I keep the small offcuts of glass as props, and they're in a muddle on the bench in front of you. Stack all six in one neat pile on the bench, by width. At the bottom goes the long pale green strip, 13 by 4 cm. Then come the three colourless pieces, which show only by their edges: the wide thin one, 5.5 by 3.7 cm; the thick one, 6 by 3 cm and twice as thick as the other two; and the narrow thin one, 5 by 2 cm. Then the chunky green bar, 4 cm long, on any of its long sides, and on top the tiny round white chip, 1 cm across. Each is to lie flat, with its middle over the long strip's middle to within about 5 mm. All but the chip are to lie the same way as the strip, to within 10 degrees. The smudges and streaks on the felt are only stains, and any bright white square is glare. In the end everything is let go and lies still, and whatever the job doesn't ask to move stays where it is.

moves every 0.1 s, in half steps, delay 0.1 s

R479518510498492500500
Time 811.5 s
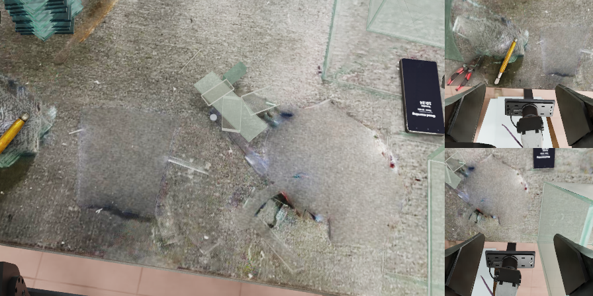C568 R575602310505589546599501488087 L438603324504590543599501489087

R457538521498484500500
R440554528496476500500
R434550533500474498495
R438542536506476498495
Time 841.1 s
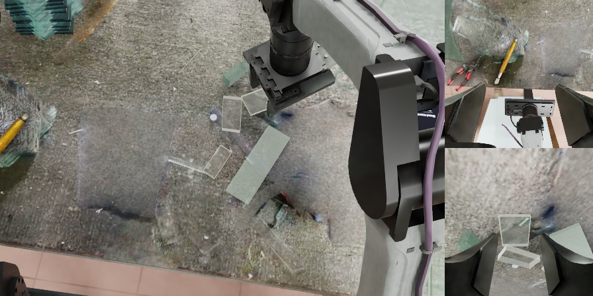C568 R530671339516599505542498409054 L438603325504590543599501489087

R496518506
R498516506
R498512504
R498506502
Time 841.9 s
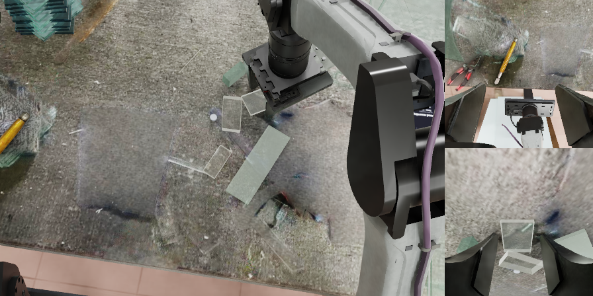C568 R530674340516599506542499409054 L438603325504590543599501489087

R498498500500500500472
R500500500500500500481
R500500500500500500490
R500500500500500500490
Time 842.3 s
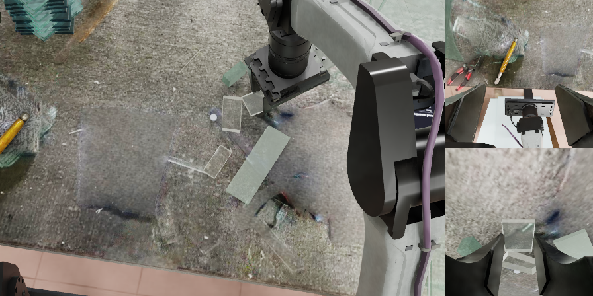C568 R530674340516599507542499409036 L438603325504590543599501489087

R500500500500500500490
R500468500
R500436500
R499418484500492500490
R498406470500482500490
R500422438498468500490
R496430420500454500490
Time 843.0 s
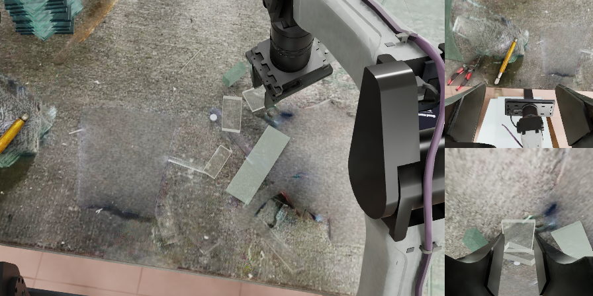C568 R530668339516599507545499411036 L438603325504590543599501489087

R493446404500446500490
R487458409502440502490
R484466421506440504490
R483466431508438505490
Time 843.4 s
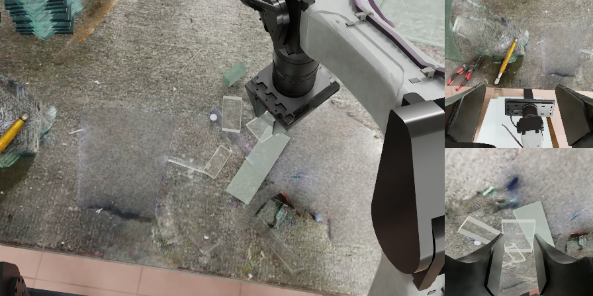C568 R530665322515599506565494424036 L438603325504590543599501489087

R482480445510444505490
R483490457511450507490
R484494475511462507490
R486498495511474507490
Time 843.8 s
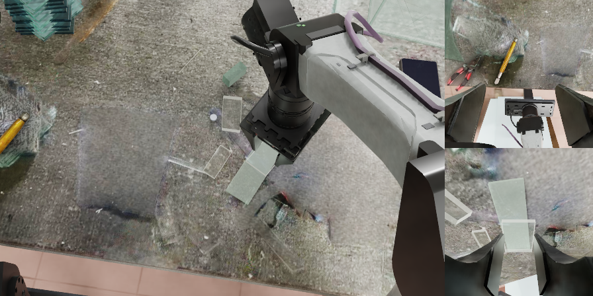C568 R529667312513599508580494441036 L438603325504590543599501489087

R485498509513482507490
R485498513513486507490
R487498511511490507490
R487494511508490505490
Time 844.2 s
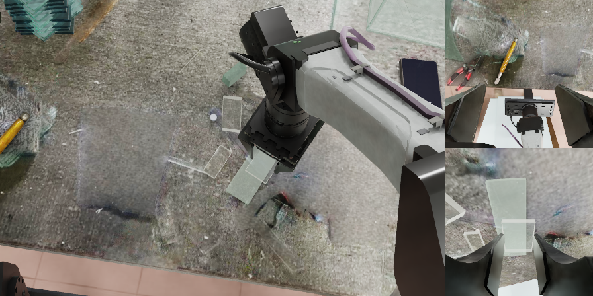C568 R529670312512599510583496444036 L438603325504590543599501489087

R487496509508492505490
R488500507506492506490
R490504505504492504490
R490502505504492504490
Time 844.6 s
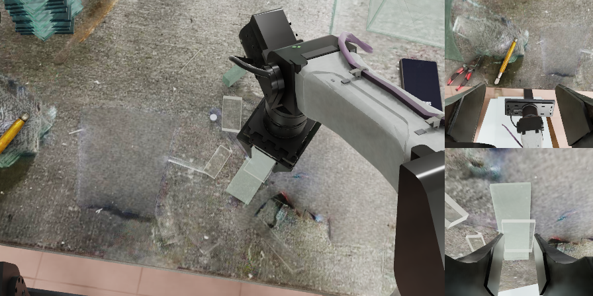C568 R529671313511599512583497444036 L438603325504590543599501489087

R490502505504492504490
R490502503502492504490
R492498501500492502490
R490496501500492502490
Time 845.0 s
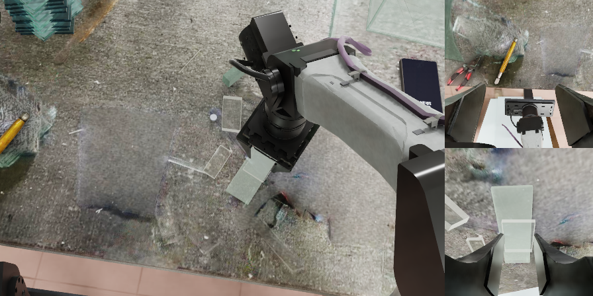C568 R528672314511599513583498444036 L438603325504590543599501489087

R490494501500492502490
R490494503502492502490
R492492503502494504490
R494492502
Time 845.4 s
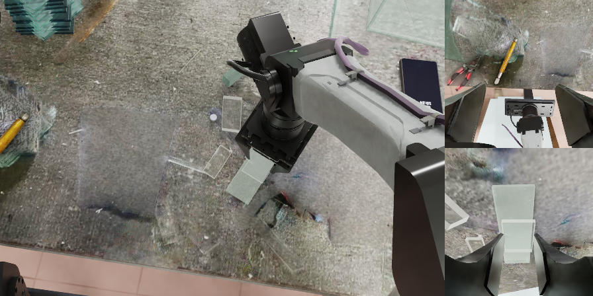C568 R528672313511599513584498446037 L438603325504590543599501489087

R496494504
R498494504
R498494504
R498494504
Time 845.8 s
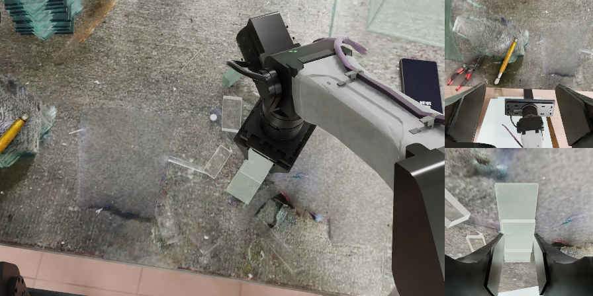C568 R527672313509599513585499447037 L438603325504590543599501489087

R500494504
R500494504
R500494504
R500494502
R500494502
R500494502
R500496502
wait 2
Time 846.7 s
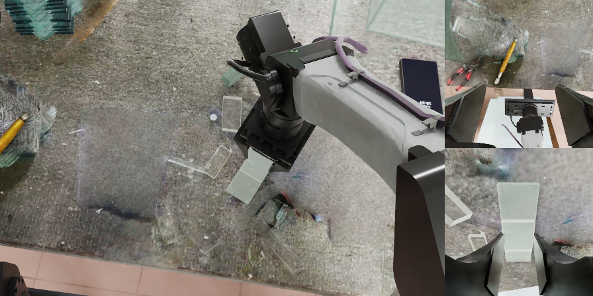C568 R527671314509599514585500447037 L438603325504590543599501489087

hold
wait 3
R500502500500500498515
R500502500500500498515
R500502500500500498512
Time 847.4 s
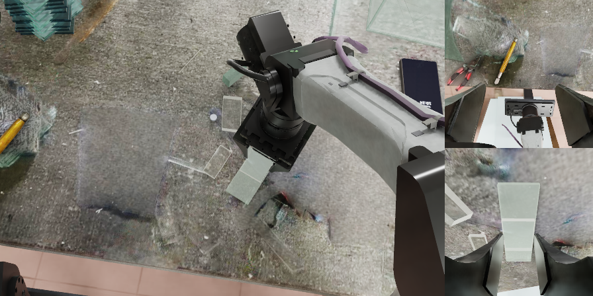C568 R527671314509599514585500447050 L438603325504590543599501489087

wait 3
R500472500
R502442500
R495424514500492498500
R490420523498482498500
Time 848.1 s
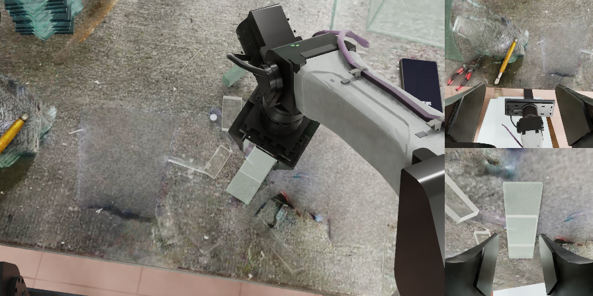C568 R526666316508598517585502448050 L438603325504590543599501489087

R484448533494468496500
R480480535487456493500
R477514538481448491500
R473530538479446489500
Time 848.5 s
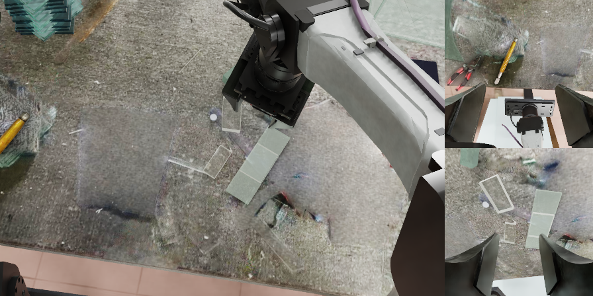C568 R522656328505597524592505461050 L438603325504590543599501489087

R473532536481446491500
R474528532486450495500
R480528524486456495500
R488540507484468495500
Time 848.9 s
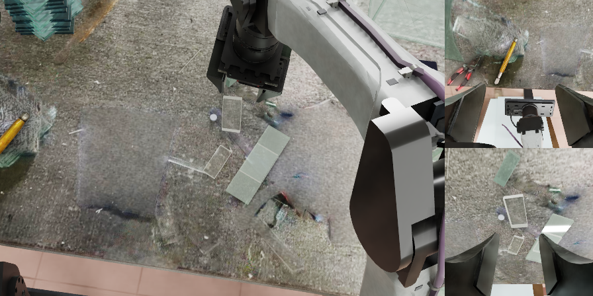C568 R517657337502597524598502482050 L438603325504590543599501489087

R496548496484478495500
R499552486484484497500
R499550488488488497500
R497550490488490499500
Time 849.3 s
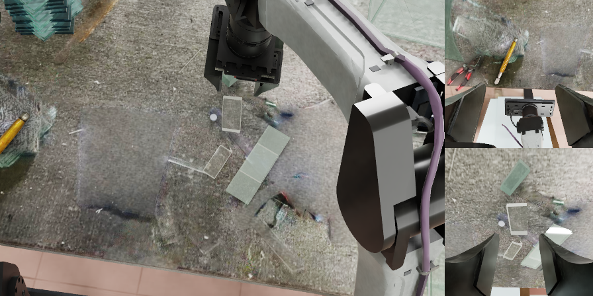C568 R517660338502598522599500489050 L438603325504590543599501489087

R497556488488492499500
R497558490488492499500
R497560492488492499500
R497554492490494499500
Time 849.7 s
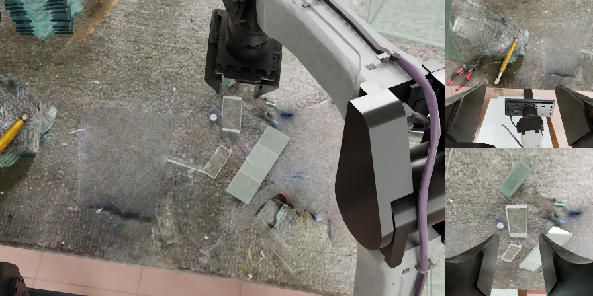C568 R517662338502598521600500491050 L438603325504590543599501489087

R497548492490494499500
R497542490490494499500
R497538490490494499500
R497538490490496499500
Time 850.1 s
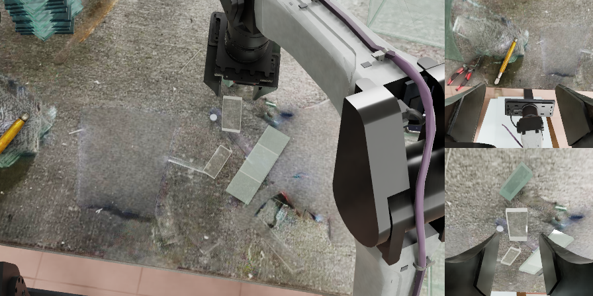C568 R516663338502598521600500492050 L438603325504590543599501489087

R497538488490496499500
R497534490490496499500
R499520490494496500500
R500508496
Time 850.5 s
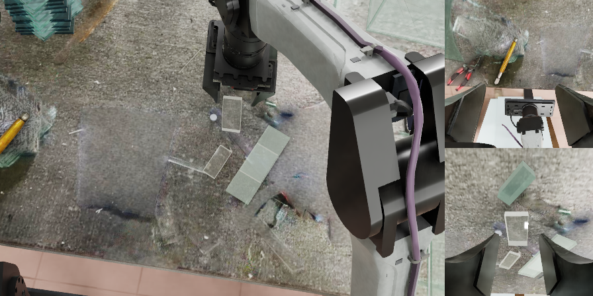C568 R516668337502599517600499493050 L438603325504590543599501489087

hold
R500494502
R500494502
R500494502
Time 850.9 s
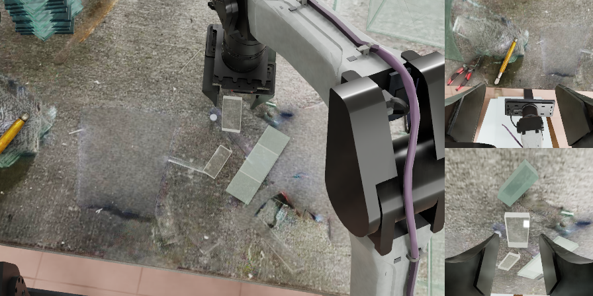C568 R516669336502599516600499494050 L438603325504590543599501489087

R500494502
R500494502
R500496502
R502496502
R500496502
R500496502
R500496500
R500496502
R500496500
R500496500
R500496502
R500496500
R500496500
R500504500
R500510500
R498516500
R498520500
R498522500
R498524500
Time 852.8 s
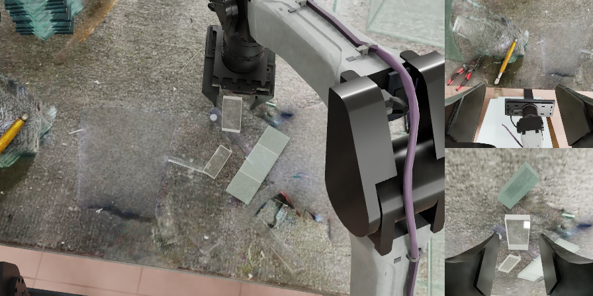C568 R516670337501598517600500494050 L438603325504590543599501489087

R500524496
R500524496
R500522496
R500520496
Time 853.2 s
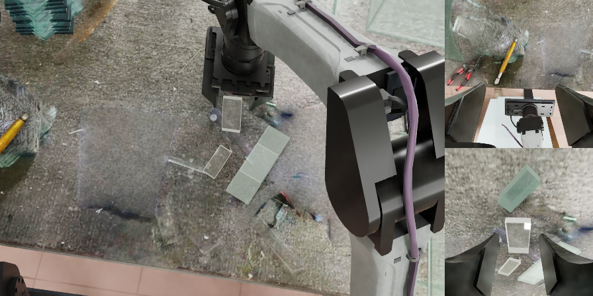C568 R516671337501598518600500494050 L438603325504590543599501489087

R500518496
R500518496
R500518494
R500518496
R500516494
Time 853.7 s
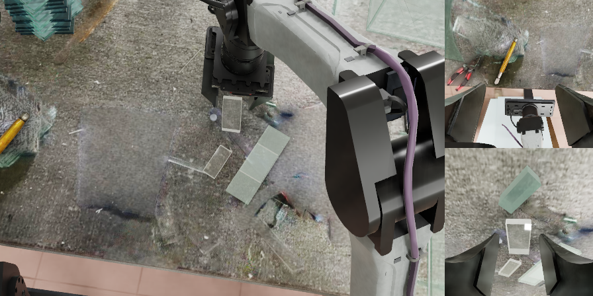C568 R516671337501598518600500494050 L438603325504590543599501489087

R500514496
R500514496
R502514496
R500508496
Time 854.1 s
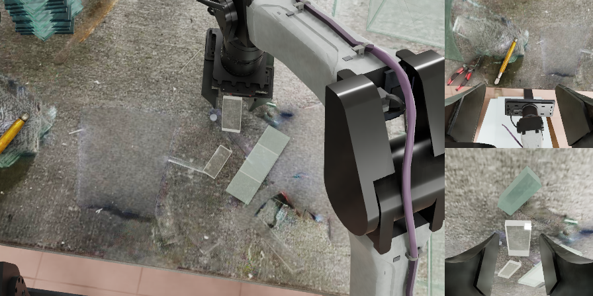C568 R516673337501598517600500494050 L438603325504590543599501489087

hold
hold
hold
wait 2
R500498500500500500468
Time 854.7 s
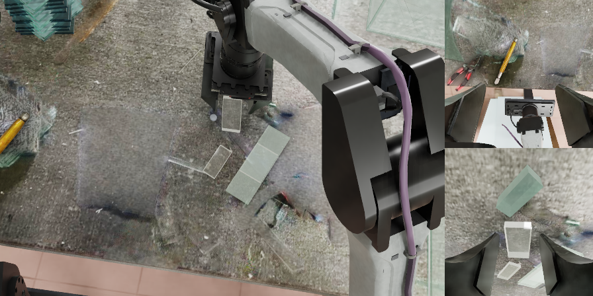C568 R516673336502599517600499494050 L438603325504590543599501489087

R500498500500500500468
R500498500500500500480
R500498500500500500490
R500498500500500500490
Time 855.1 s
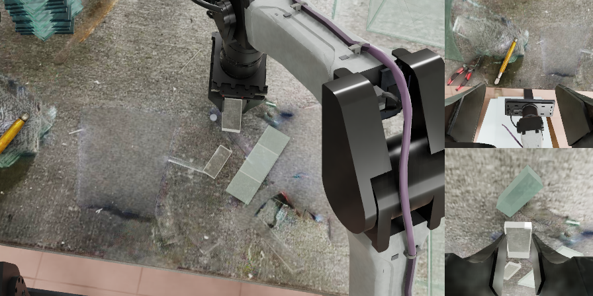C568 R516673336501599517600499494030 L438603325504590543599501489087

R500498502500500500490
R500468502
R500438502
R504412496500504500490
R507398487500508500490
R525416454498522498490
R539430431500536500490
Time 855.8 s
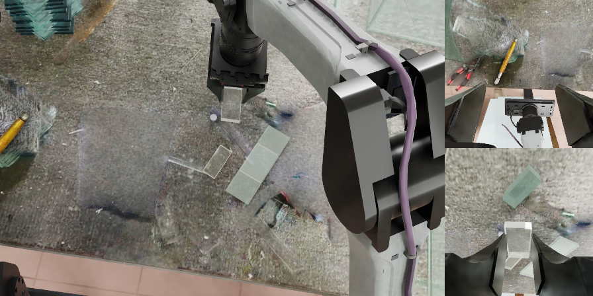C568 R515666337502599516600500492030 L438603325504590543599501489087

R550442416502546500490
R558456414502552500490
R557468422502554498490
R559476430504558496490
